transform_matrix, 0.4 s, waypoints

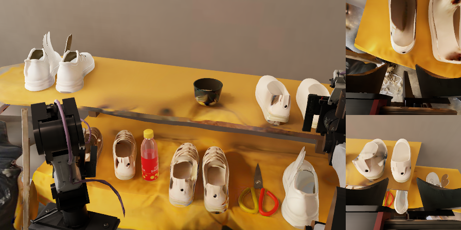R 316 -301 312, 98 11 -14, 11 -99 -1, 86. L 203 416 41, 69 20 -69, 28 -96 0, 86. Camera -592 -130 827, 82 23 -52, 27 -96 0
right matrix: 0.138 0.110 0.984 0.316 0.007 -0.994 0.110 -0.301 0.990 -0.009 -0.138 0.312; gripper: 0.086
left matrix: 0.667 0.277 0.692 0.203 0.195 -0.961 0.196 0.416 0.719 0.004 -0.695 0.041; gripper: 0.086

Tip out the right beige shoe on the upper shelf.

right matrix: 0.130 0.112 0.985 0.308 0.006 -0.994 0.113 -0.302 0.991 -0.009 -0.130 0.329; gripper: 0.087
left gripper: 0.087
